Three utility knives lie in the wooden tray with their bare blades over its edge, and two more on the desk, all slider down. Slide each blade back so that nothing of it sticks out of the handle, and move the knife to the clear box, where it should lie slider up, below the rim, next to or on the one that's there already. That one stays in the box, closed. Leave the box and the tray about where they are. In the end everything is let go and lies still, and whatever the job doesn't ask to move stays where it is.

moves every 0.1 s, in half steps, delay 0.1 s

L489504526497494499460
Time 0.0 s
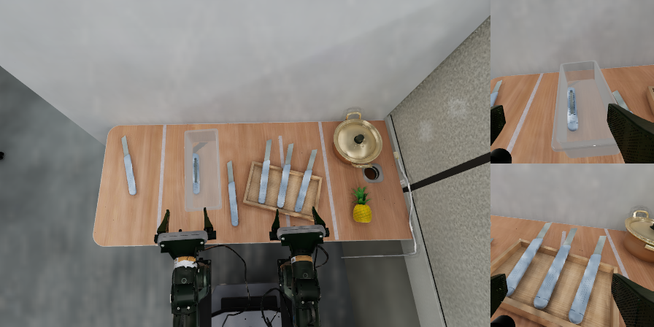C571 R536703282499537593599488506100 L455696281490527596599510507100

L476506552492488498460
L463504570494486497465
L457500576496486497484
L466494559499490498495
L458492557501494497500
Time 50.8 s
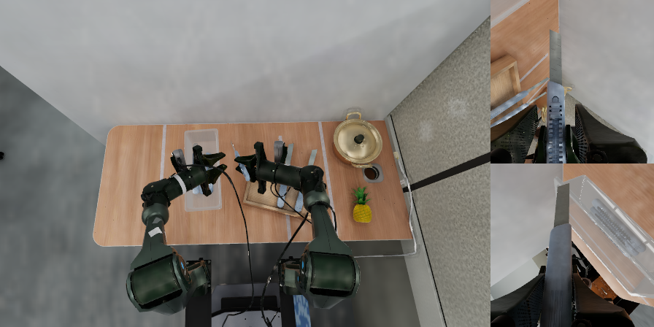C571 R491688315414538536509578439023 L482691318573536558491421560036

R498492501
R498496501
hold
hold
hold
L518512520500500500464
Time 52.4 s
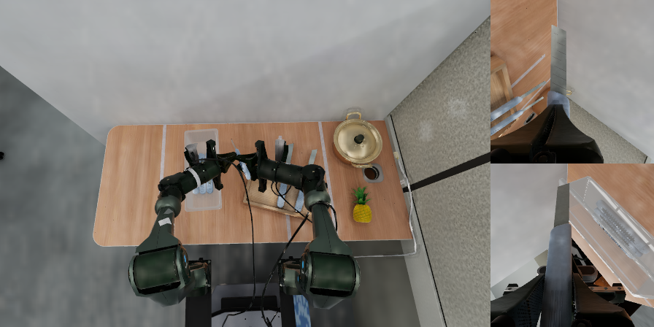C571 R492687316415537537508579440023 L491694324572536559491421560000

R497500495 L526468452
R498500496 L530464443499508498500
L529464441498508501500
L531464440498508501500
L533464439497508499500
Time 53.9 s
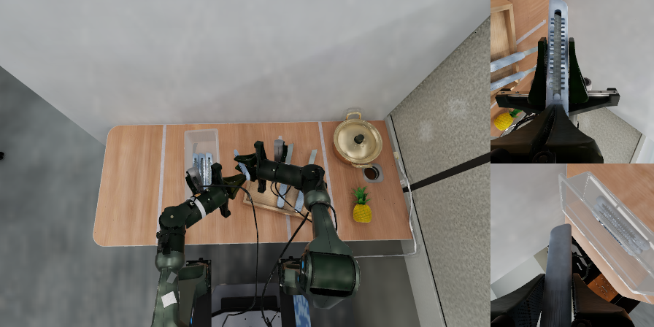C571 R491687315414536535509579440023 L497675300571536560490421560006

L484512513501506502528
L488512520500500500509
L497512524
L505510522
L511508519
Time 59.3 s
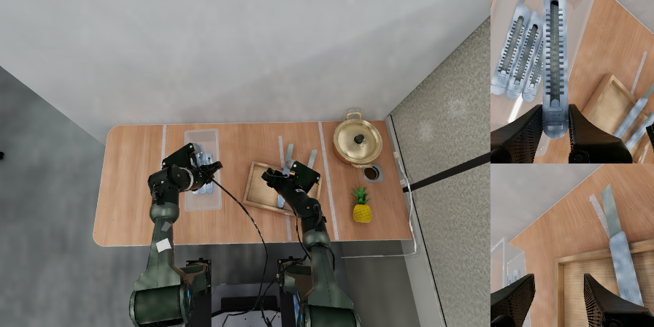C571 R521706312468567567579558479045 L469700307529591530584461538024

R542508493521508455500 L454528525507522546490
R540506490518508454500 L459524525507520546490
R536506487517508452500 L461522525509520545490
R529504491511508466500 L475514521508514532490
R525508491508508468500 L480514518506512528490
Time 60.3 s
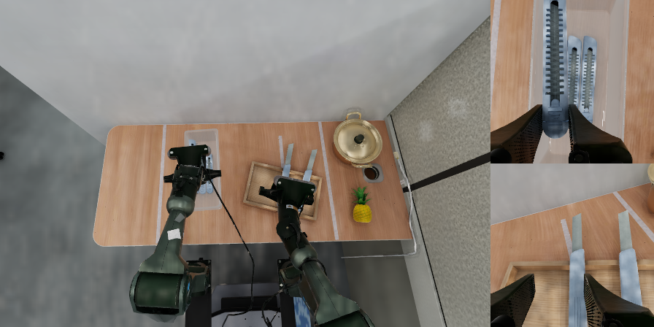C571 R530710308504561579597516483045 L457708311488595530599508513024

R515518494502508474500 L497518511504512520490
R517520493502508474500 L495520512503512521490
R517514493501508481500 L497516511503508514490
R516508496500506488500 L500510509504506507490
R512504498501506493500 L504506507504504503490
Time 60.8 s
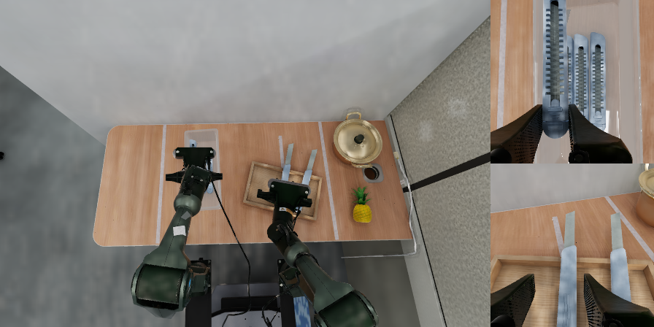C571 R531713307514559579598502481045 L455711311479593531598520507024

R511504499500504496500 L506504506
R511504499500504496500 L504504507
R512504498500504496500 L504504507
R511502499 L503504505
R506502499 L502502504
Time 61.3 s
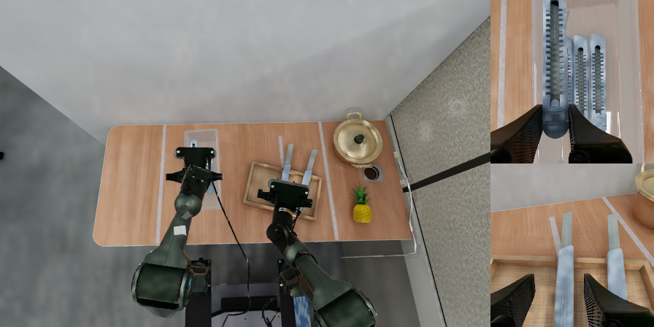C571 R532713306516559579598501480045 L456712312478592532598521506024

hold
hold
hold
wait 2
R500524512502500499491 L502508499
R502550524503500501491 L503516501
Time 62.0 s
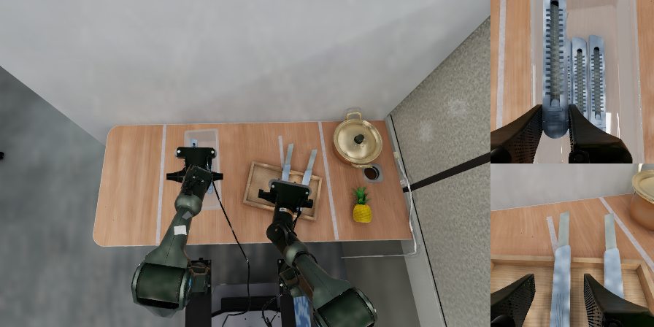C571 R532714306517559579598499479043 L456712312478592532598521506024

R500564530 L503534501
R499566528 L501548502
R497548520 L500556500
R497530511 L501556502
R498514505 L499544503
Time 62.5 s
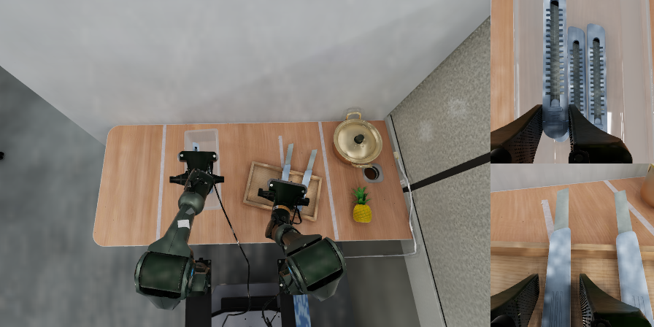C571 R533727310517559579598499479037 L456721312478592532598521506024

R502508504 L500532504
R502504504 L499518503
L498512501
R501498502502500499463 L500506500502500499514
R503498501502500499463
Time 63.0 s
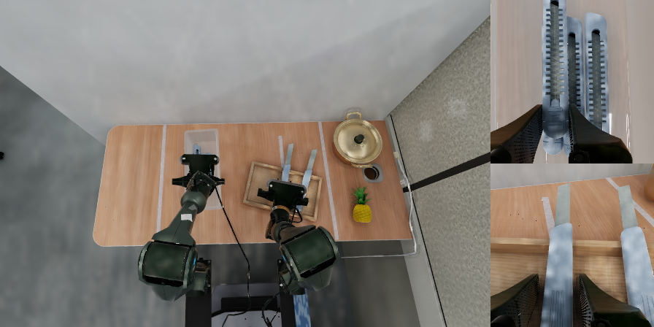C571 R533729311517559579598499480030 L456726312478592533598521506024

R503498501502500499477
R502498499502500499477 L497500499500500500490
R500498500500500500477 L496500497498500501489
L496500497498500501494
hold
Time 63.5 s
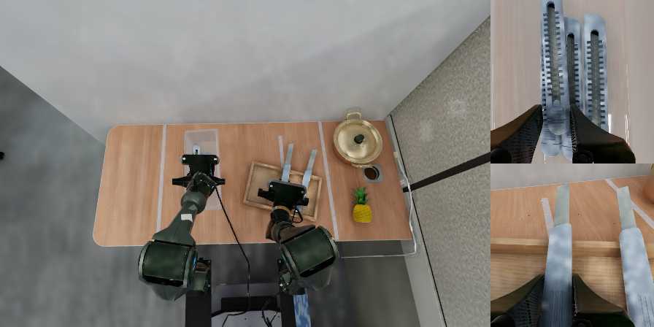C571 R533729311517558580598499479024 L456726312479592533598520506026

hold
hold
R499492503 L499488498
R500486504 L499476498
R501470506 L504450500
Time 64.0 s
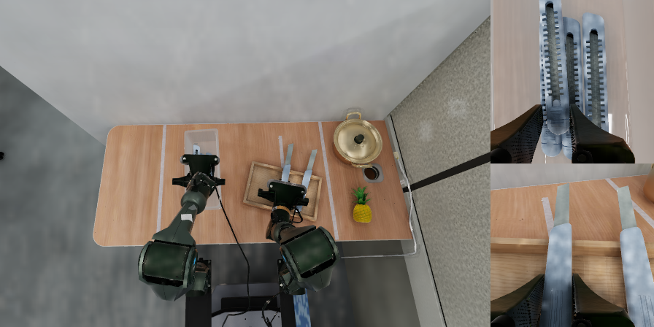C571 R533728310517558579598499480024 L456726312479592533598521504026

R503456510 L512424505
R500442509499498514490 L512410505504492486511
R498434505495494528490 L511408503502486474511
R490424507493490538490 L516422500501482463506
R485418510492486543490 L521434500499480457500
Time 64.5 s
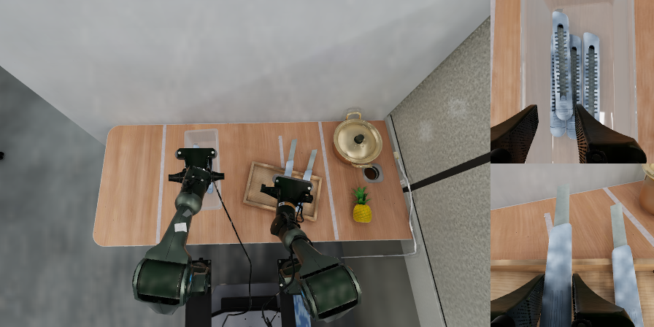C571 R534720312513560579597507479024 L457714312482593532598516508035

R474426512489486542490 L528446501500478454500
R466436509486486542490 L531454503500478454500
R457452505484490541490 L535458506502478453500
R451458502483494544490 L538462507502480453500
R446464502480496543490 L538464507502480453500
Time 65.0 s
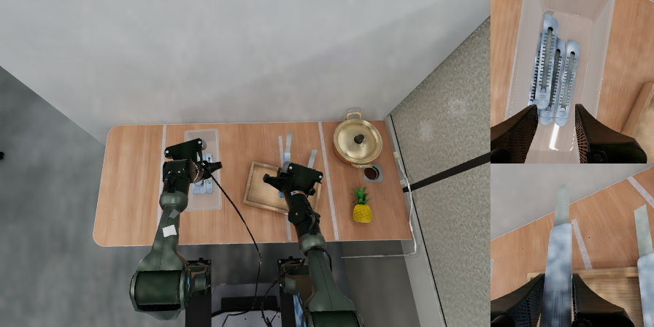C571 R528706314486567573591538482024 L462705313508595529595484526036

R442464502480496543490 L539464509502480453500
R439466501478496544490 L539464509502480453500
R436472500478498544490 L540464510502480453500
R436474500476498545490 L538466511502480453500
R435472501476498545490 L537468509502480453500
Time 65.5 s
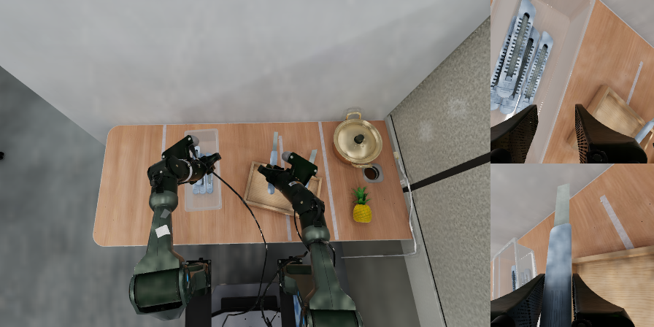C571 R517699314465569563577560477024 L469700314533589532580456540036

R433472502476498545490 L536470508502480453500
R435470501475498546490 L535476506499480453500
R436472500476498547490 L535476506499480453500
R436470500476498547490 L534476504499480453500
R441472500477498546490 L532478505499480453500
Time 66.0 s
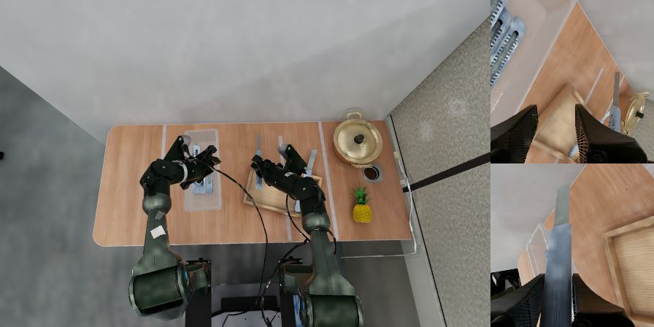C571 R505694314445565551556575465024 L475696316552576540556435551036

R446472502478498544490 L530478504499482453500
R462478500485498531490 L521482505500488466500
R467478502485498531490 L518484504499488469500
R470478503485498531490 L517486502499488469500
R471478502485498531490 L517488502499490469500
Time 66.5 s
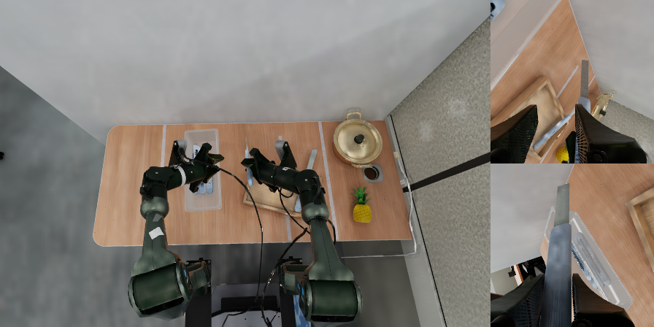C571 R497691314431557544538581455024 L479693317564561546531424558036

R478482501492498523490 L513488502501494477500
R479482500492498523490 L511488503501494477500
R478482501489498526490 L513488502501490472500
R478484501487498530490 L513488502499488469500
R478484501483498536490 L513486502501486463500
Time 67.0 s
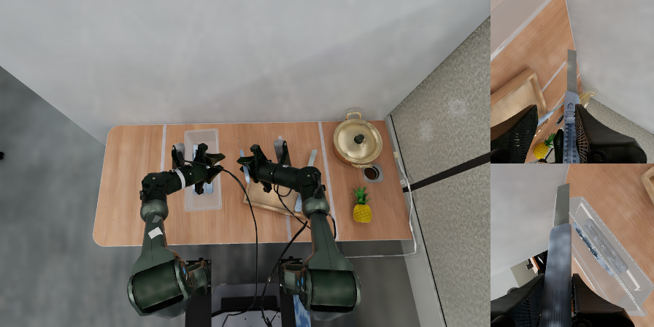C571 R494689315423549540525581448024 L481692317569551551513421560036

R479482500480498543490 L511486503501484456500
R485486497486496533490 L508486502501488468500
R489488497494496519490 L506488503503494480500
R491490496499496510490 L504488503504498491500
R494492497501498506490 L504490500503500494500
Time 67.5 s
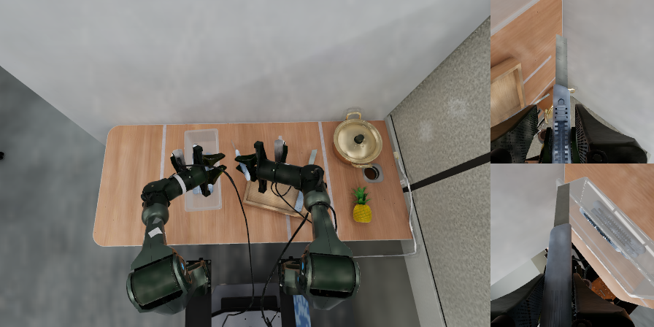C571 R492688315415539536510579440024 L482692318572538557493421561036

R494492497501498506490 L504492500
R494492497501498506490 L504492500
R495494498 L504494500
R497496499 L502496499
hold
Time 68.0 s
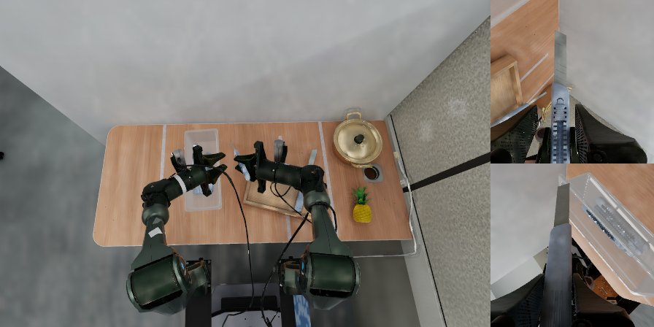C571 R491687315414536536509580440024 L482691318573536558491421560036

hold
hold
hold
L518512520501502502464
L536522542501502502464
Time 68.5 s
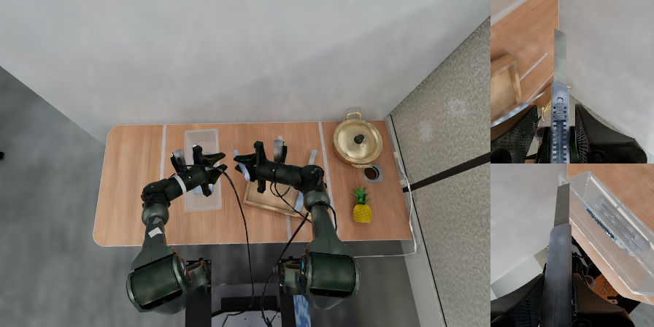C571 R491687315414536536508580440024 L482691318574536558491421560029

L543522545501500502479
L536514542
L527506529503498505500
L522500520503498505500
L515496508
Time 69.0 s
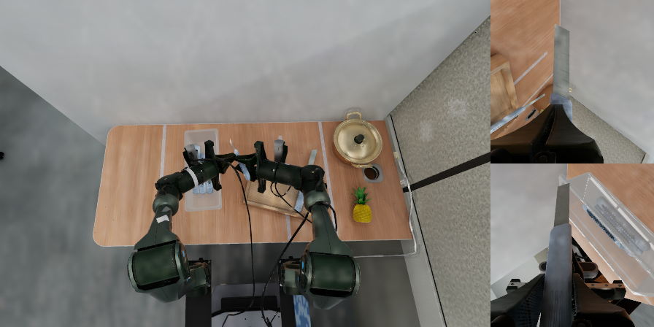C571 R492687315414536536508580440024 L490695323574536557491422561000

R496500497 L512492500
R493500495 L511486487
R493498495 L513480477
R494498494 L518470463
R495498496 L523462454
